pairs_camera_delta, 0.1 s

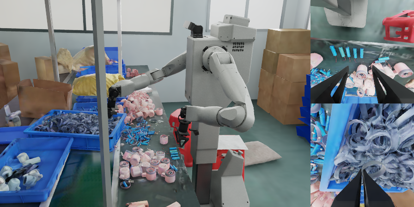R -337 104 2002, -20 89 40, -92 -4 -39, 4. L 157 254 1738, -16 93 32, 16 35 -92, 59. Camera 947, 0 -94 -34

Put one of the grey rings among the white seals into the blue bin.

R: position x=-3 y=+8 z=+6 rotation rx=-0.2 ry=+0.7 rz=-0.1 grip=-4 | L: position x=+0 y=+0 z=+0 grip=+1
